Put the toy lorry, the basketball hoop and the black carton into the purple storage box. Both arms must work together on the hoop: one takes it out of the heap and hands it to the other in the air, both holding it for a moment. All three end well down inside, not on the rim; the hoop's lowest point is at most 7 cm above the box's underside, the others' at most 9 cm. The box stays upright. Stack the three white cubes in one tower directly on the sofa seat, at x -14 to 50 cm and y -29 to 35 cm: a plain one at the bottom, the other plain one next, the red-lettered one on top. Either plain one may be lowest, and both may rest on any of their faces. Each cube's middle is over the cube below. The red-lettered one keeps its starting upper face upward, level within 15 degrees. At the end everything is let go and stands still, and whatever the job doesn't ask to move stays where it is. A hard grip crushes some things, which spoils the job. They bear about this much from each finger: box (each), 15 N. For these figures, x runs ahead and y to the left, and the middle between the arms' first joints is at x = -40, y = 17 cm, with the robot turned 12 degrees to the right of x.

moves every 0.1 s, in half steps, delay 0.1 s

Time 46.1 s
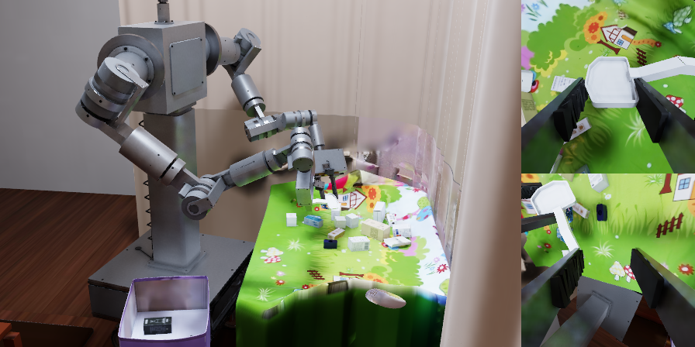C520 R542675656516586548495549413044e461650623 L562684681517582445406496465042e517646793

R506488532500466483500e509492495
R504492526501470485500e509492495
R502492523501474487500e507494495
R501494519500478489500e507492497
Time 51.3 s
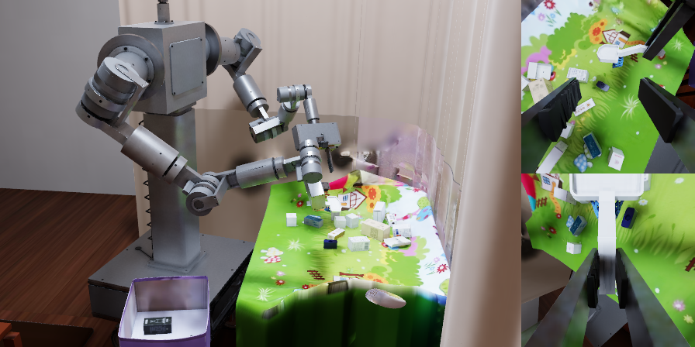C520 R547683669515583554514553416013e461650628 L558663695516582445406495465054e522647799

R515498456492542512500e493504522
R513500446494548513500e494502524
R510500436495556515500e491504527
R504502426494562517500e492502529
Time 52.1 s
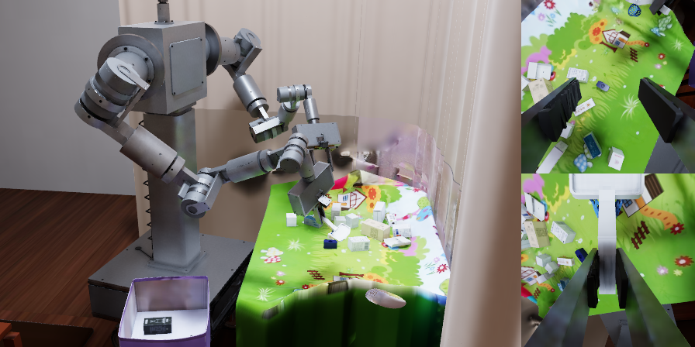C520 R549685637529593523430537439013e458651639 L558663695516582445406495465054e522647799

R440526392498584522500e486504531
R423532393499588524500e486502531
R406534399499588524500e486502531
R390538407497588525500e486502531
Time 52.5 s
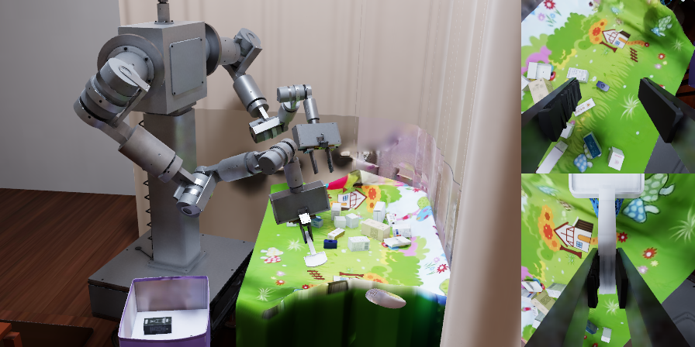C520 R534691613521598504402521497012e456651646 L558663695516582445406495465054e522647799

R378538416497586525500e485502529
R366538429495584526500e487500527
R358534443494582528500e487502527
R354530455494576528500e487500522
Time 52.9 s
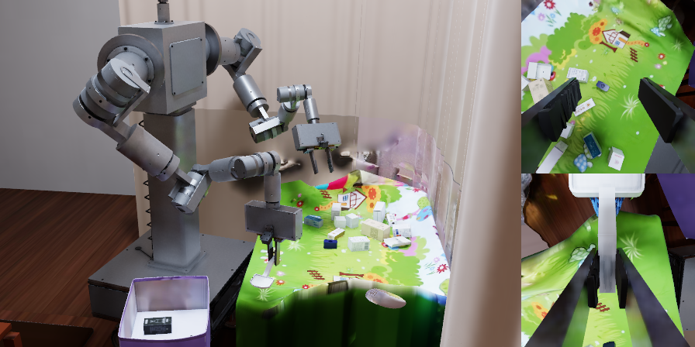C520 R506699595499600493420503559013e452651652 L558663695516582445406495465054e522647799

R357526467491570527500e487500522
R362520480489564528500e487500522
R370514490490558525500e487500518
R383508497491550523500e489500515
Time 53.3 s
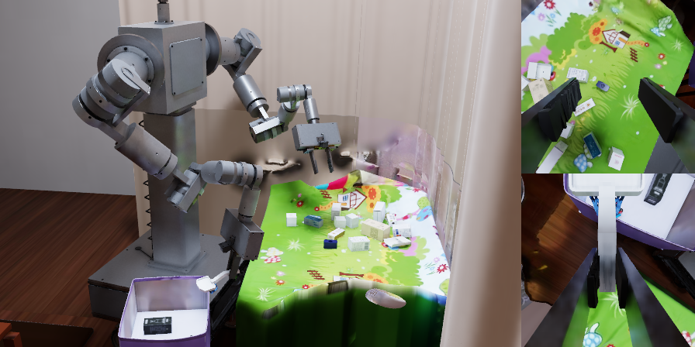C520 R475704588474596492462497592013e450651656 L558663695516582445406495465054e522647799

R400504502491542523500e492500512
R420502505492532518500e494500511
R444500504494522513500e495500508
R467500504498512507500e497500503
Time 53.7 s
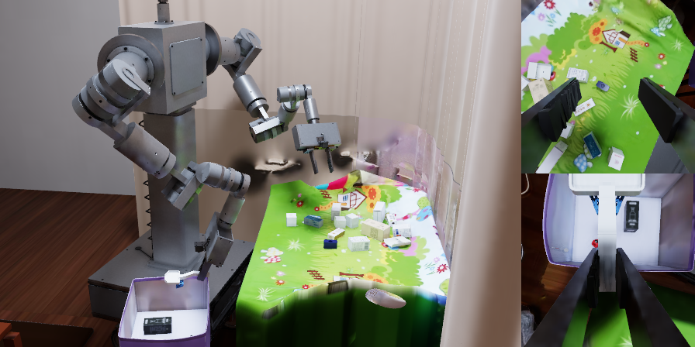C520 R455705588458591496490499600013e448651659 L558663695516582445406495465054e522647799

R488500502e499500503
R496500501
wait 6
R494522496e491506499
R480576486499498503500e470522499
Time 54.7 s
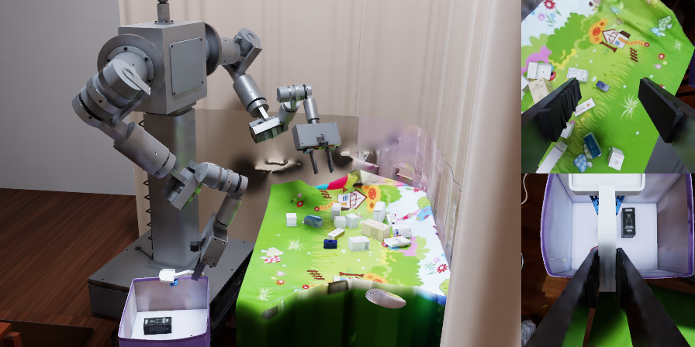C520 R452706588456590498494500600013e447652659 L558663695516582445406495465054e522647799

R458636484498496505500e447538495
R438672494e430546495
R424676508502502499500e426544492
R425650516503506497500e435534493
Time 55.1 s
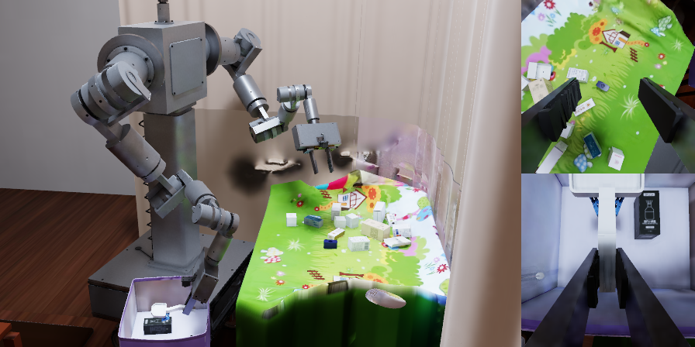C520 R443736586456589495492501600013e437659658 L558663695516582445406495465054e522647799

R444592515502506499500e457522495
R477532507e483508496
R496504501
hold
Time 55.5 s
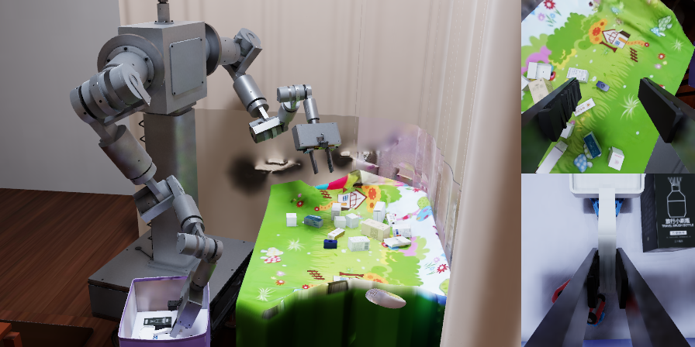C520 R434753588456590498495500600013e428663657 L558663695516582445406495465054e522647799

hold
hold
R500500500500500500522
R500500500500500500522
R500500500500500500506
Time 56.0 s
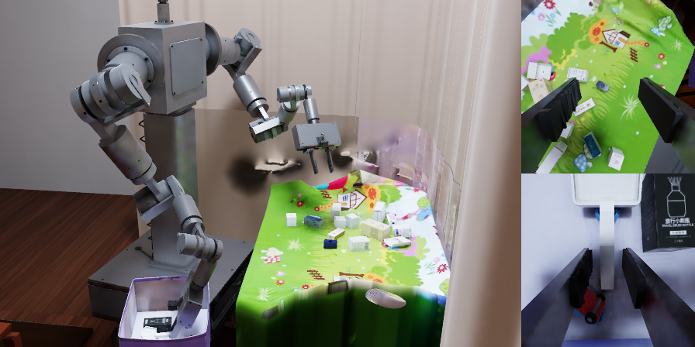C520 R434753588456590498495500600031e428663657 L558663695516582445406495465054e522647799

hold
hold
hold
R504454500506502493500
R509408501512504487500
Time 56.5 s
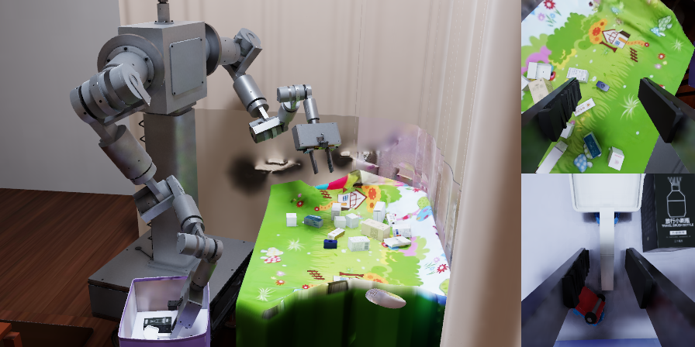C520 R434751588457590499495499600034e429663657 L558663695516582445406495465054e522647799

R530404501516502481500
R548408501517504476500e524498474
R558414495514504480500e529500463
R561418492511502485500
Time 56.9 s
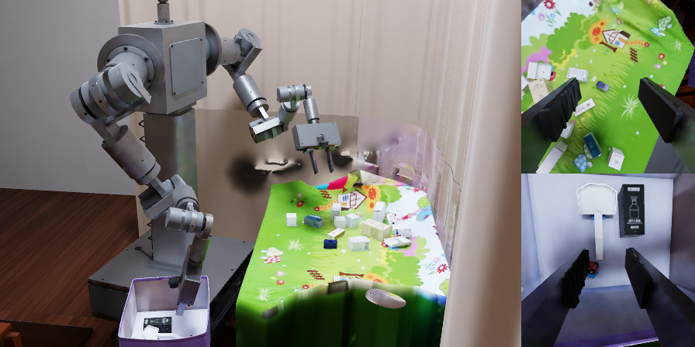C520 R441730589471595512497487599034e434661655 L558663695516582445406495465054e522647799

R569422489508502488500
R573424485506502489500
R543458490504500494500e526492473
R511492496e498504490
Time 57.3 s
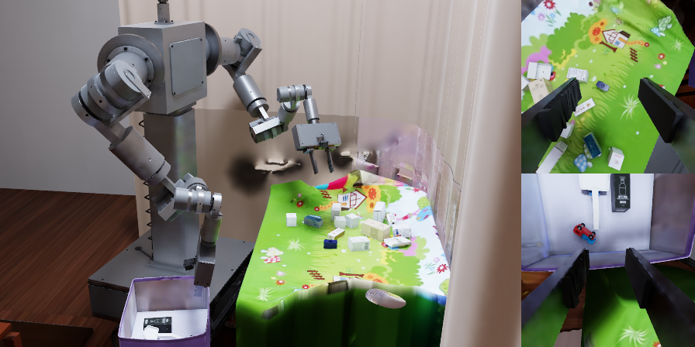C520 R455714588479596519497480598034e445658647 L558663695516582445406495465054e522647799

hold
hold
hold
L505506502501498502500e500500500
L515520507504488505500e497500499
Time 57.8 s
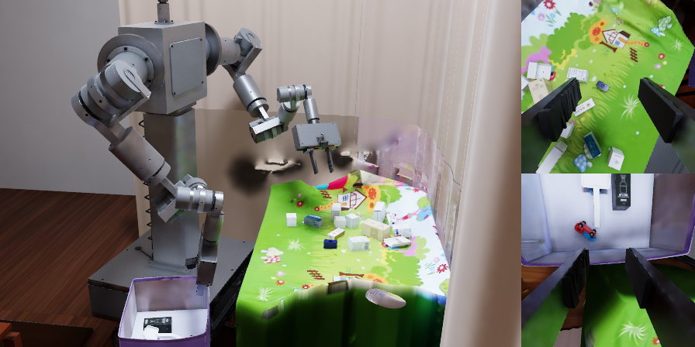C520 R456714587479596519497480598034e445658646 L558664695516582445406495465054e522647799

L527536513506474510500e497500497
L536552521508466516500e497500497
L543566529511458517500e495500498
L547576538512450519500e494502496
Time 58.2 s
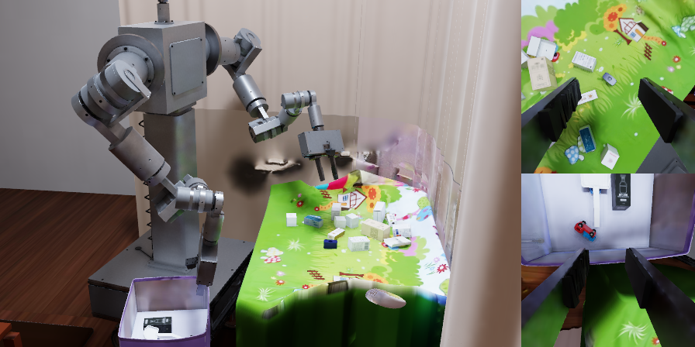C520 R456714587479596519497480598034e445658646 L565673699519587454417489445054e521647798

L544586547512444521500e492502497
L540590553513442518500e492500495
L533588558515444516500e493500494
L526588563516444515500e493498494
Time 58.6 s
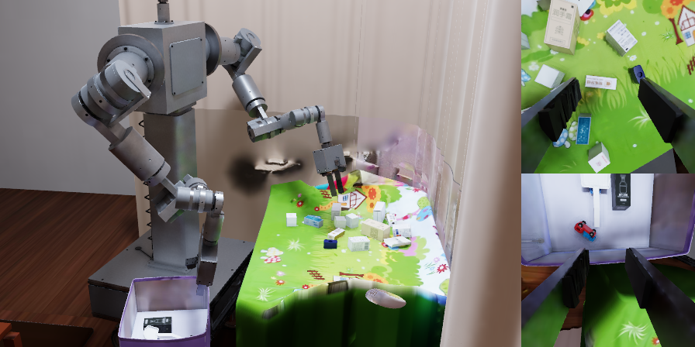C520 R456714587479596519497480598034e445658646 L574692710522593472451486414054e519648797

L521582560515446511500e493498492
L514572559514452508500e493498494
L508564555513458506500e494500496
L503552546512466504500e496498495
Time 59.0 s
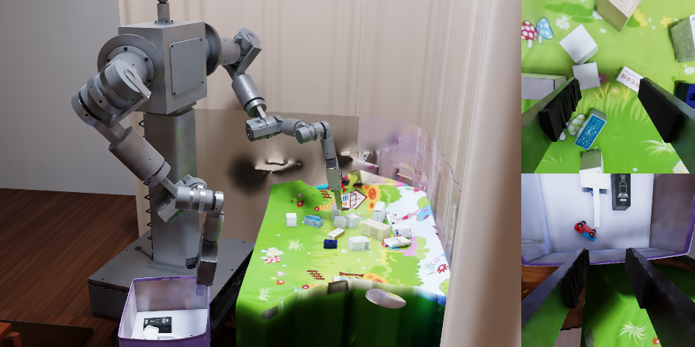C520 R456714587479596519497480598034e445658646 L579710724522597492490494401054e518648796

L500536534510476503500e497498497
L501520519504488500500e499500498
L502506506e498500501
hold
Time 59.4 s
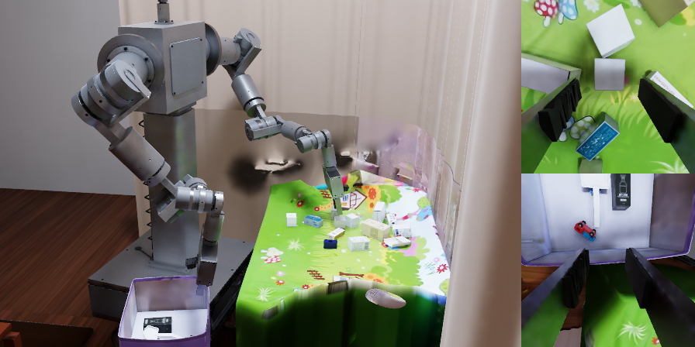C520 R456714587479596519497480598034e445658646 L579717730521598501505500400054e517647795

hold
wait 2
L504516499e502498499
L511554496500502500500e505494496
L515578499501504502500e506490493
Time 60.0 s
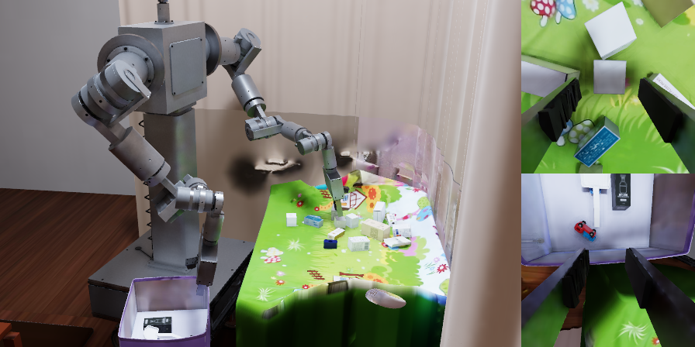C520 R456714587479596519497480598034e445658646 L580720730521598501505500400054e517647795

L508560503501504502500e505494496
L501524504e502500499
L501504502
hold
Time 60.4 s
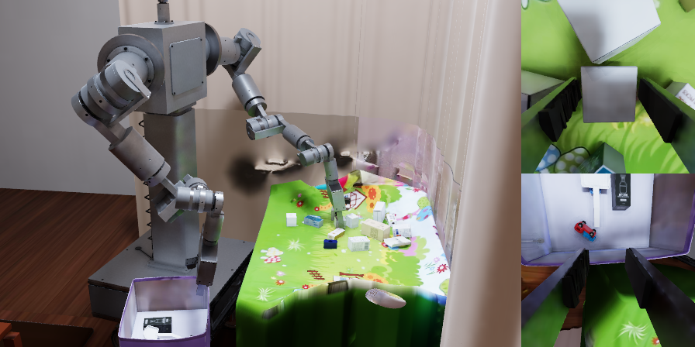C520 R456714587479596519497480598034e445658646 L581730730520598500502500400054e518646794

hold
hold
L500500500500500500475
L500500500500500500475
L500500500500500500492
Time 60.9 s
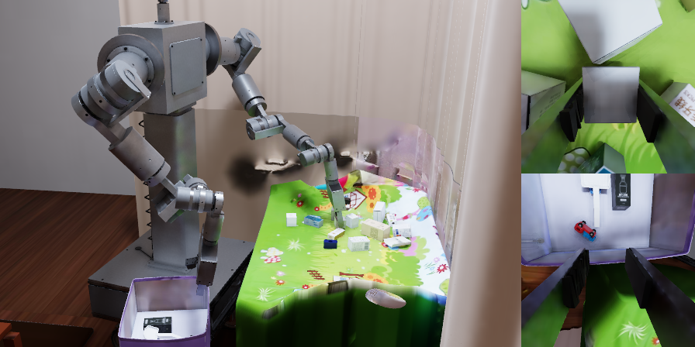C520 R456714587479596519497480598034e445658646 L581730730520598500502500400034e518646794

hold
hold
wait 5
L500452500
L500406500
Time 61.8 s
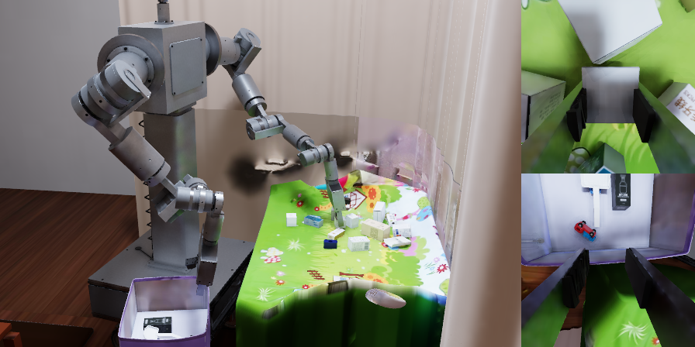C520 R456714587479596519497480598034e445658646 L581728730520598501502500400031e519645794

L516402498
L533406498
L523448498
L506490498
